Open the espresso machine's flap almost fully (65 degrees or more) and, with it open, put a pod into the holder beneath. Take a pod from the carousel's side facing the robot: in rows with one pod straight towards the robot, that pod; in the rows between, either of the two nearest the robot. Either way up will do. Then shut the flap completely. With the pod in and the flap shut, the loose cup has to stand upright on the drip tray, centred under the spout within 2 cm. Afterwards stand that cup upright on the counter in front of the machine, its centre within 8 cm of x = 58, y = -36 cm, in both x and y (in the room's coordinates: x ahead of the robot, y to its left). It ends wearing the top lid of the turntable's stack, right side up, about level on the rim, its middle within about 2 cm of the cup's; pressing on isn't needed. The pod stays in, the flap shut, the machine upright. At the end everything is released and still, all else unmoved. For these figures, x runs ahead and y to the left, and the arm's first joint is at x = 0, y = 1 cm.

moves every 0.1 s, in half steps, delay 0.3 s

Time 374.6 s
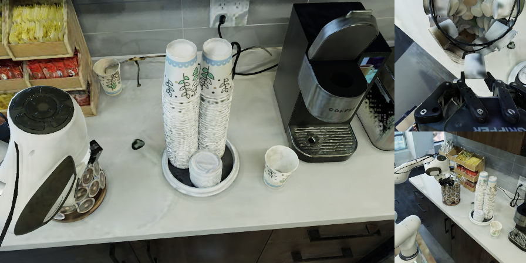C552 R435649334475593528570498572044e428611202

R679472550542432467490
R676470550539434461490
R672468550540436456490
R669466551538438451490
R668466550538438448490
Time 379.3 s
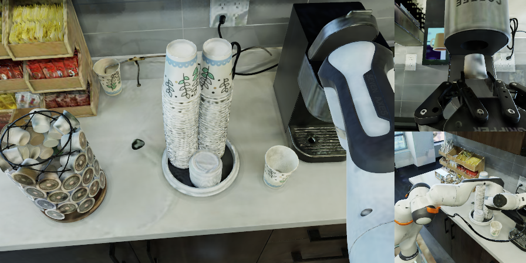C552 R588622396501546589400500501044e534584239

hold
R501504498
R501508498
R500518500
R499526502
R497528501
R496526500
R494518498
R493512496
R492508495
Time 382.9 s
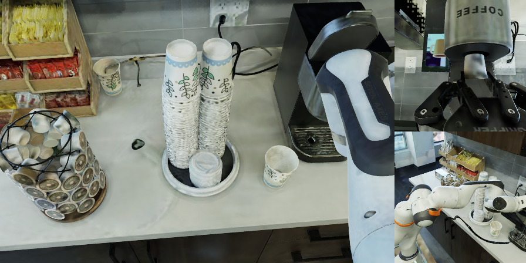C552 R588627396501546589400500501044e536586239

R502532504
R502524504
R502516504
R502510504
R501506503
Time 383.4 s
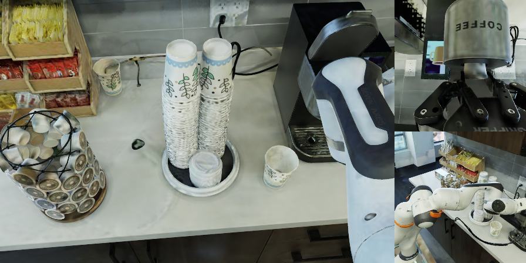C552 R588632396501546589400501501044e538587239

R501504503
R501504503
R501504503
R501504503
R501502503
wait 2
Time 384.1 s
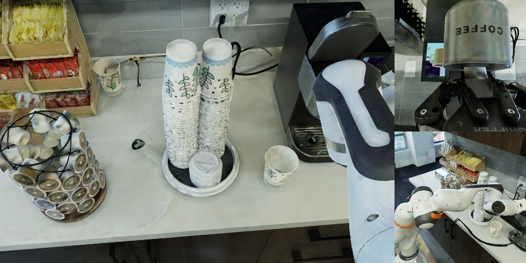C552 R588633396501546589400501501044e539587239

hold
hold
hold
hold
hold
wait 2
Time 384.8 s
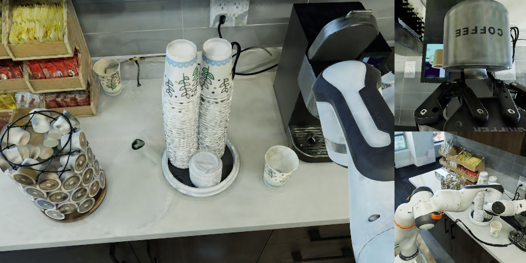C552 R588634396501546589400500501044e539588239

hold
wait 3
R502498501500500500519
R502500501500500500519
R500500500499500502519
R500502500499500502512
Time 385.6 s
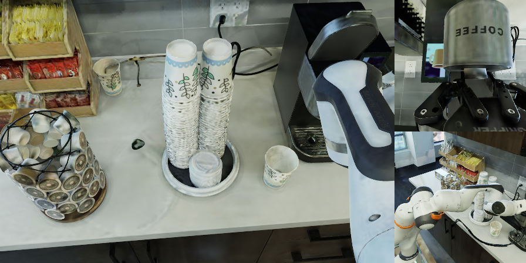C552 R588634396501546589400500501044e539588239

hold
hold
hold
hold
hold
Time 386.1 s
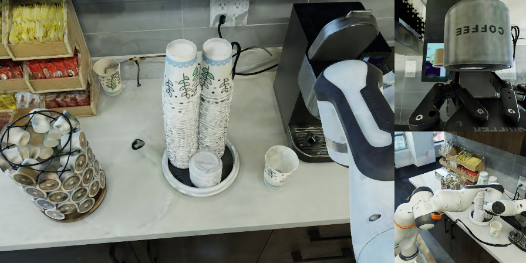C552 R588633396501546589400500501063e539588239

hold
hold
hold
hold
hold
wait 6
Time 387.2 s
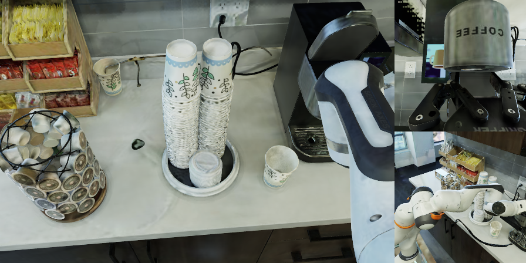C552 R588634396500546589400499501063e539588239

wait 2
R501492498
R500484496
R501456491
R500434486
R499392483495500497514
R501362479492502497514
